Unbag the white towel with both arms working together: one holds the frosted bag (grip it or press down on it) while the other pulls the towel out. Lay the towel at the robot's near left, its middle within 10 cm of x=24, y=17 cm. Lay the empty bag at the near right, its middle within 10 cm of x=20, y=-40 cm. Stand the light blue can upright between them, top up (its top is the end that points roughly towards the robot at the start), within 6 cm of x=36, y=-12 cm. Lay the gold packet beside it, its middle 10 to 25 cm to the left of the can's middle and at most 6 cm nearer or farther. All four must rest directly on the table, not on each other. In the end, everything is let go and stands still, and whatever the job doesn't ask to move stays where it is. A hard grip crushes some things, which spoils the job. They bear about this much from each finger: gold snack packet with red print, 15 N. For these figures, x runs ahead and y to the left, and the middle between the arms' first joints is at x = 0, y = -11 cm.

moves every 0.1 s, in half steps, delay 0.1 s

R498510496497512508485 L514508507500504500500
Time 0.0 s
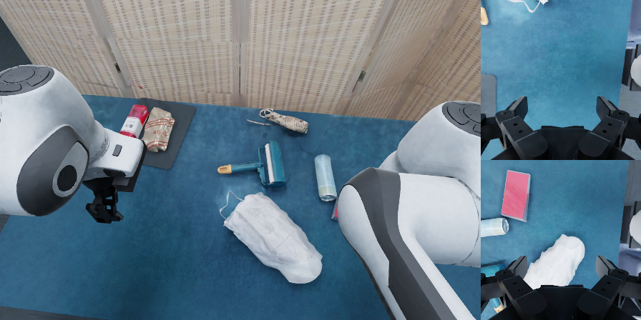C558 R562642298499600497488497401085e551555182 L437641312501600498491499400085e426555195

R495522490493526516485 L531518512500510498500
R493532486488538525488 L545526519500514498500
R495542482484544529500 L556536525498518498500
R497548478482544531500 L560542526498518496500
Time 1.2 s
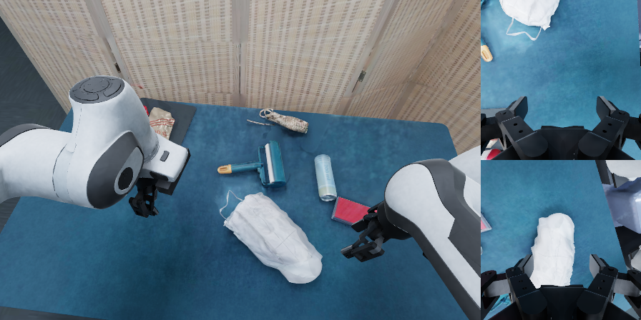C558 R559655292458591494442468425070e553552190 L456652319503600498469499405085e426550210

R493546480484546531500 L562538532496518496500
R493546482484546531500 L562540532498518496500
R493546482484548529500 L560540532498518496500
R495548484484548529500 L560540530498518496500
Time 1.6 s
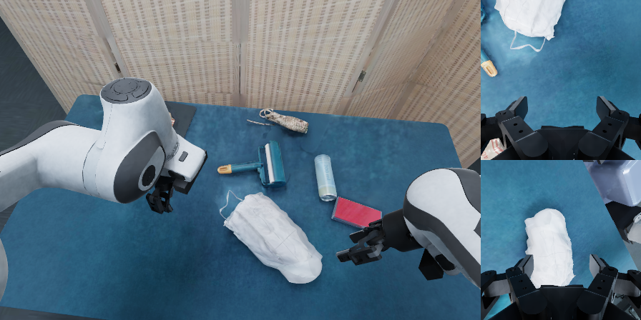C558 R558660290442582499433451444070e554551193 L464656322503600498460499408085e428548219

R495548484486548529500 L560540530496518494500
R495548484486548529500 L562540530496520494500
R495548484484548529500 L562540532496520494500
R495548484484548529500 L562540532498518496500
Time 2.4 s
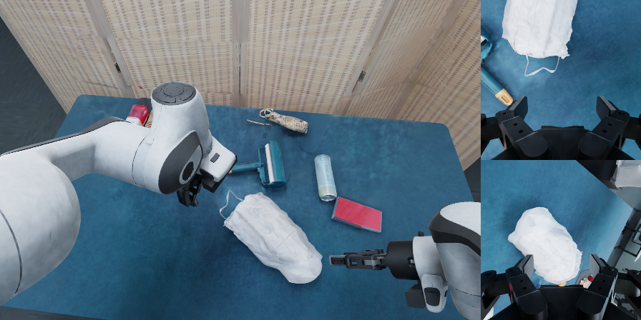C558 R556670287425564518434428481070e557550199 L478665328504600496446499416085e433548234

R497548482484548529500 L562542530496518494500
R497548482484546529500 L562542532498518496500
R497548482484546529500 L562542530498518496500
R497548482484546527500 L564542530498518496500
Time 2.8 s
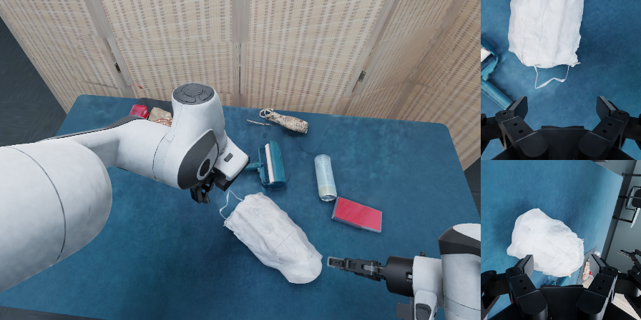C558 R555676285422553533445417503070e560549204 L487669332505600495438499422085e437549242

R499550482484546527500 L562544530498518496500
R497556482486544527500e527496580 L562544532498518496500
R495562482488542525500 L562544532498518496500
R493568486491528517500 L552540527498516496500
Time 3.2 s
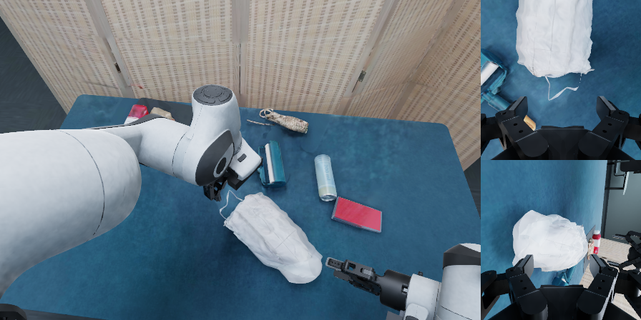C558 R554681284424546545457411518070e563548211 L494673334506600494432499426085e440550248

R491568489495516510500 L542534523498512496500
R492562493496506506500 L531526518498510496500
R490552499 L525520516500508496500
R492544502 L523518513500506498500
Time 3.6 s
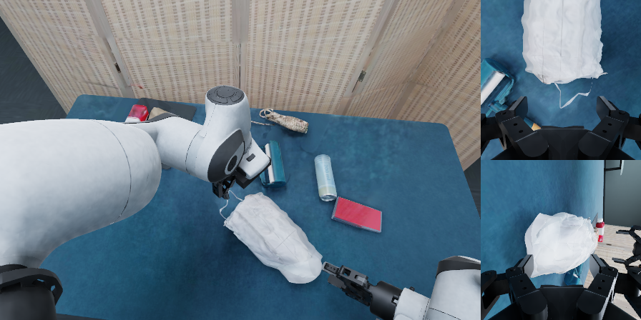C558 R553689282426545550462411524070e567549223 L498676337506600493429499430085e443552253

R492536506 L521516511
R492532506 L519516509500506498500
R490530505 L517516509
R490528505 L517516509
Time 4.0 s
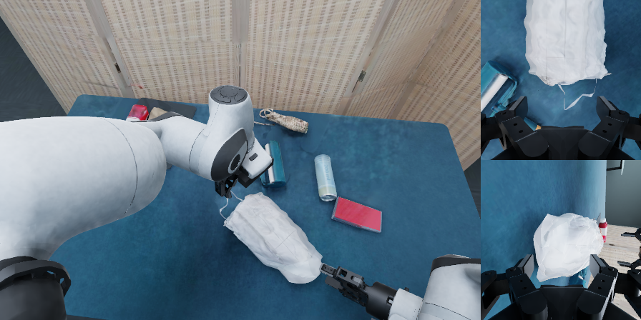C558 R553693283426545550462411524070e569550232 L499677337506600493428499431085e443552255

R490528505 L517516509
R490522505 L515516509
R492516502 L512514507
R492512502 L510514507
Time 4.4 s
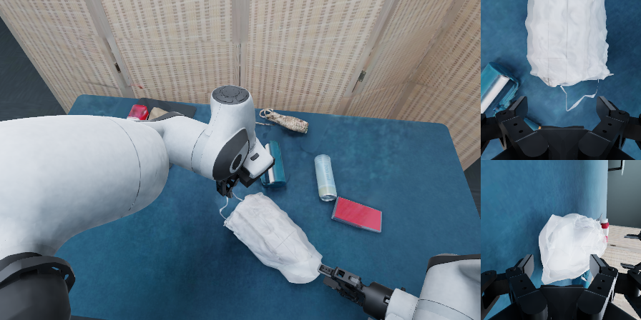C558 R553695283426545549462411524070e570552237 L500677337506600492427499431085e444553256

R494508504 L510514507
R492506504 L510512507
R492506504 L508512505
R494506502 L506508504
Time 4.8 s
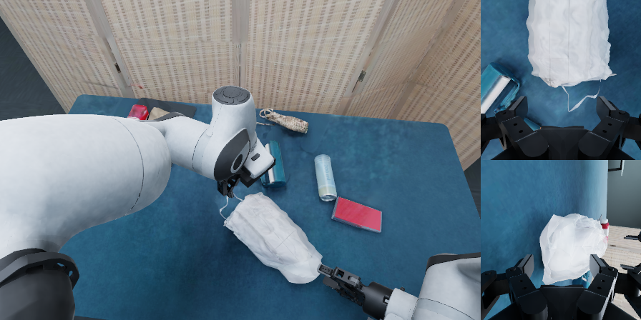C558 R552696283425544550462410524070e571552239 L501678338507600493427500432085e444553256

R496506500 L502504502
R498504500
hold
hold
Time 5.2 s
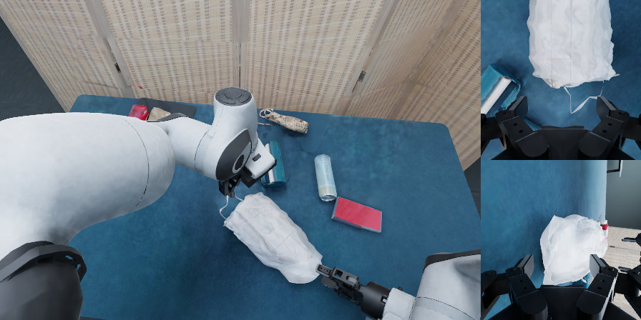C558 R552697283425544549463410523070e571553241 L501679338507599492427500432085e445554258

hold
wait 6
R487502509 L498528494
R475508518500498500500 L498558492
R465512520 L497576488500498500500
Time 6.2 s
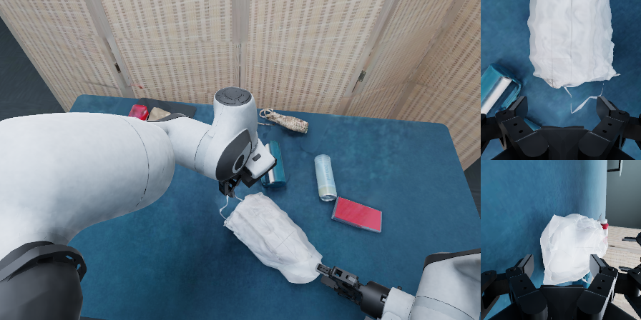C558 R551697285425544550463410523070e571553242 L501680338507600493427500432085e445554259

R465518516 L499590488
R473522512 L503588490
R480522507 L506578494
R490518503 L506554496
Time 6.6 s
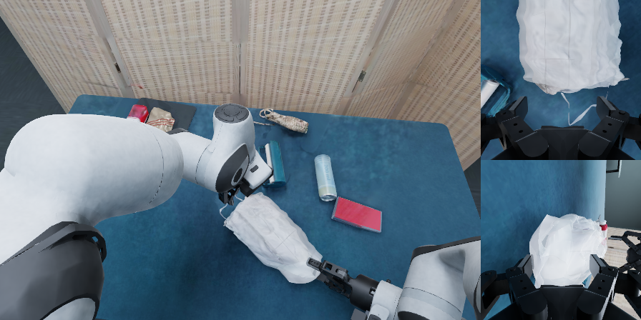C558 R546698288424543549463410523070e569554245 L501692337507599493427500431085e447556263

R492516502 L506544498
R494516502 L506536498
R494514504 L506534498
R494514502 L506534498
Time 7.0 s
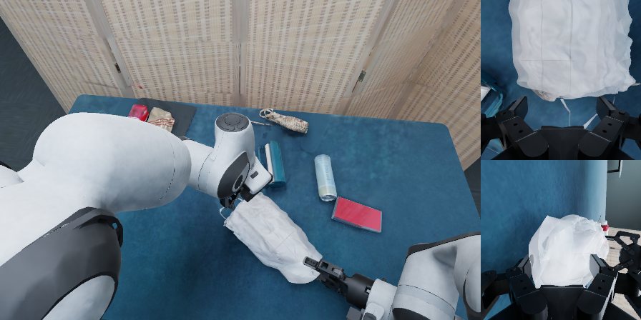C558 R544699289425544549463410523070e568555247 L501697337507599492427500431085e449559267

R494514502 L506534496
R494514502 L506532496
R494512502 L504532496
R494512502 L504530498
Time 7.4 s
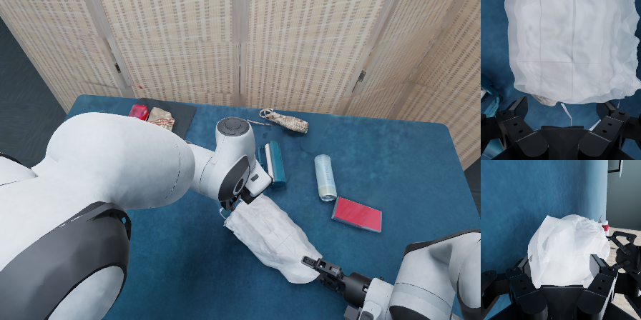C558 R543700289425544549463410523070e568555248 L502700336507599492427500431085e450560268

R496512500 L504524498
R498510500 L502518498
R500510498 L502514500
R500508498 L502512500
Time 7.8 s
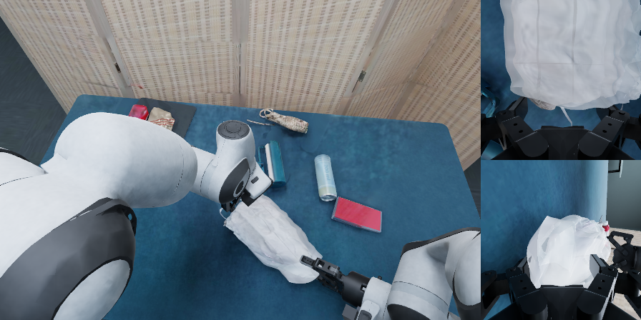C558 R543700290424544549463410523070e568555249 L502702336507599492427500431085e450561269

R500508498 L502510500
R500508498 L502510500
R500506500 L502510500
L502508500
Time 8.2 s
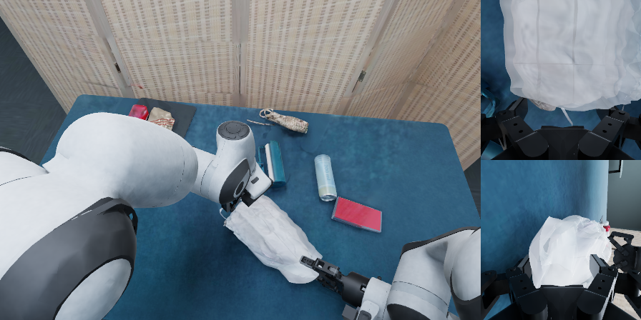C558 R543701289424544548463410523070e568556250 L502703336507599492427500432085e450561270

L500506500
hold
hold
hold
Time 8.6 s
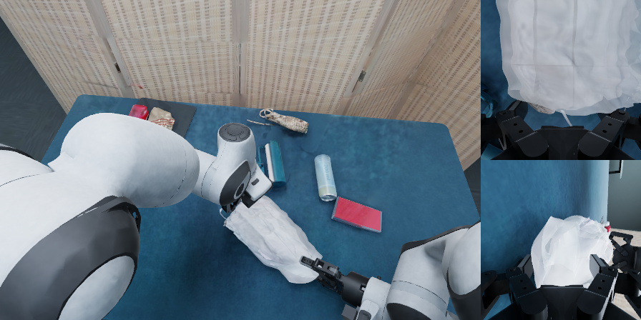C558 R543701289424544548463410523070e568556251 L502704336507599493427500432085e451561270

hold
hold
hold
hold
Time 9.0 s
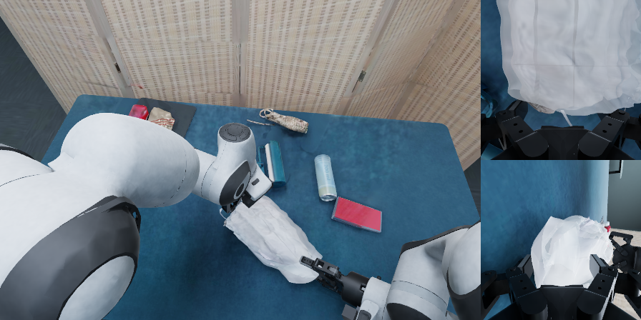C558 R543701289424544548463410523070e568556251 L502704336507599493427500431085e451561270

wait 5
R500498500500500500460 L500496500498500500460
R500498500500500500460 L500494500498500500460
R500498500500500500460 L500492498498500500460
R500498500500500500460 L498490496498500500460
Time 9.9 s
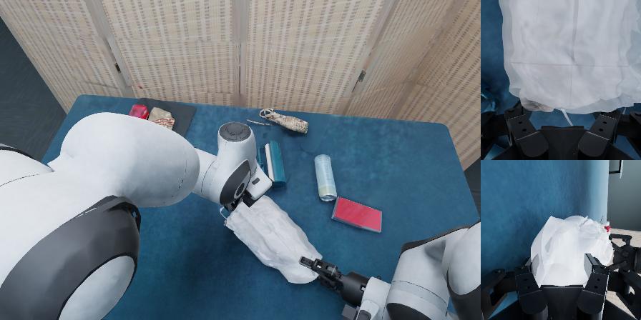C558 R543701290424544548463410523053e568556251 L502703337507600493427501431063e451561270

R502500498500500500460 L497488490498500500460
R502500498500500498460 L499488488496500500460
R502500498500500498460 L497492484496500500460
R502502496500500498460 L499498484496500500463
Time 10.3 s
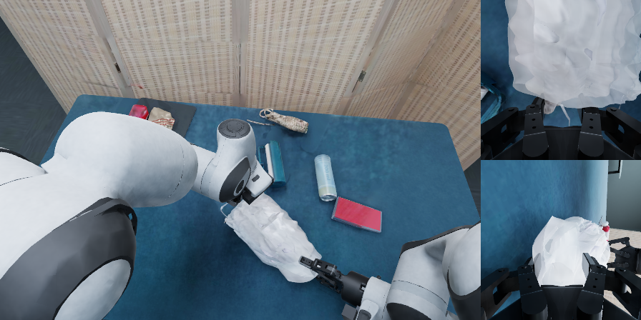C558 R543701290424543548463410522051e568556251 L502701338508600494427501431036e450561269

R502502496 L499500484496500500464
R502502496 L499500484496500500464
R502502496 L499500484496500500464
R502502496 L499500484
R502502496 L499500484
R502502496 L499500486
R502502496 L499500486
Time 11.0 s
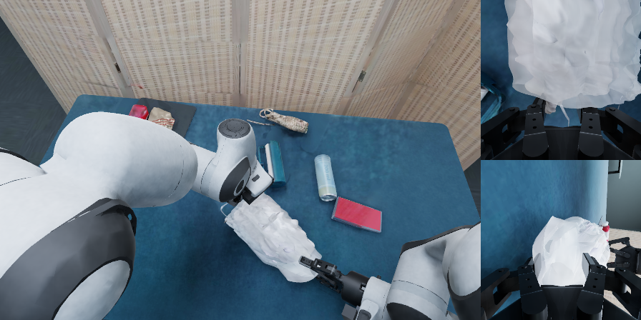C558 R543701290424543548463410522051e568556251 L502701338507600494427501431036e450560269

R502502496 L497500488
R502502496 L497500488
L497500490
L498500492
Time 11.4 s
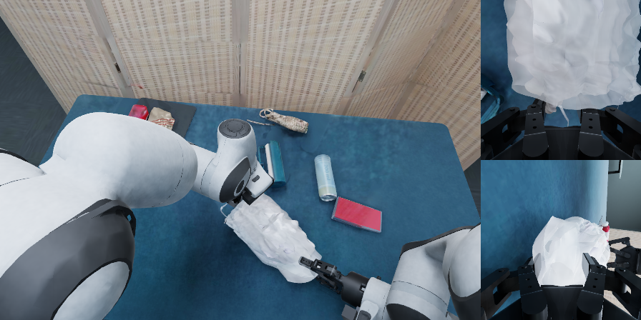C558 R543701289424544549463410522051e568556250 L502701337507600493427501431035e450560269

L500500494
L500500496
R502502502
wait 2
R514488497498492500490 L472494500500494500490
R526474492498484500490 L442488504500486500490
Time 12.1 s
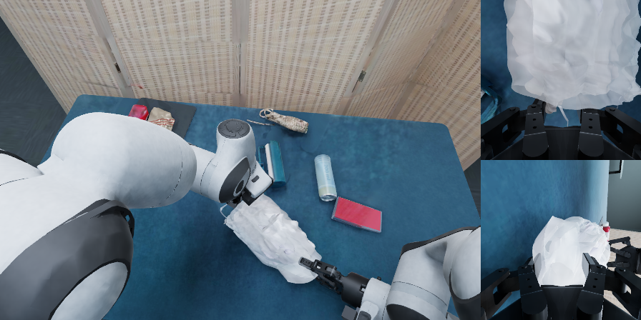C558 R543700289424544547461410521051e568555249 L501701335508599492429500430035e449559268

R526474492498486502490 L444488506500486500490
R533478490498484502490 L423488513502484502490
R537484486498482504490 L411488520504482502490
R539488482498480504490 L403488522506480500490
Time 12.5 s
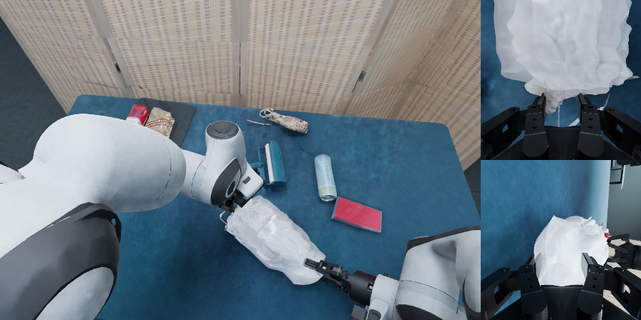C558 R548698287421546540458411517048e569554246 L492701333508599490435497424035e446558266

R545492481496480506490 L393486521508478499490
R547494479496480506490 L389486517508480499490
R547496479495482508490 L393484517510482499490
R549498477495482508490 L395484513512484499490
